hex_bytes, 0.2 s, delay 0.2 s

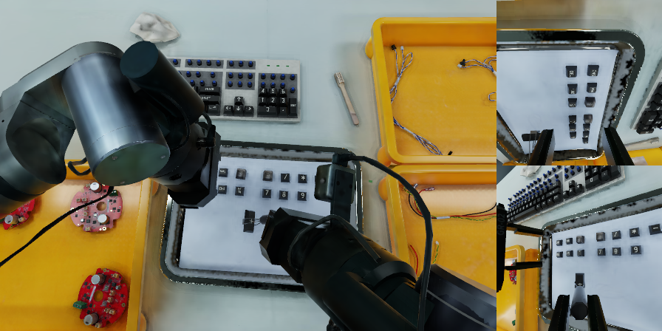R 44 468 58, -40 77 49, 86 50 -8, 14. L -63 505 135, 26 97 2, 7 -3 100, 45. Camera 604, -1 96 29, 100 1 0

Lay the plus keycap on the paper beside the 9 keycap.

7F7801803800800800FFF74671088D80E80180A000
